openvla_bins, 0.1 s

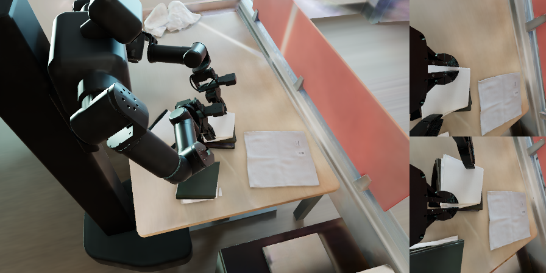R 34 1 1297, 42 49 77, -2 85 -53, 11. L 94 -123 1381, 42 59 69, -9 78 -62, 11. Camera 1122, 0 -59 -81

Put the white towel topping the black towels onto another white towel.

129 128 127 128 128 128 0 129 126 127 128 128 127 0
